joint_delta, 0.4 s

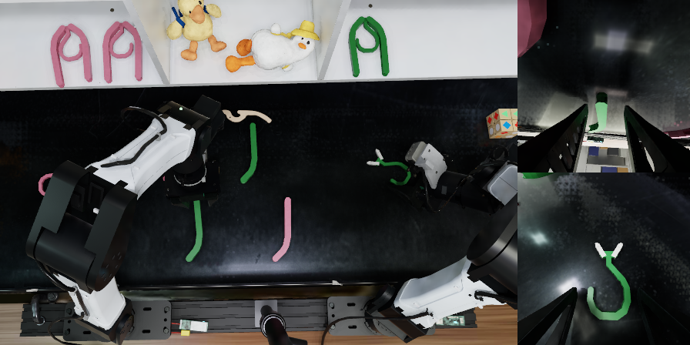R joints -39 108 48 -35 -45 -96, 275 -323 15, 40 58 -71, 81 -59 -2, 67. L joints -27 112 69 -64 11 -31, 225 99 20, -34 -4 -94, 10 -100 0, 41. Camera 67 -9 891, 24 -2 -97, -2 -100 1

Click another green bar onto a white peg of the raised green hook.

R500500500500500500496 L500505498500497500494
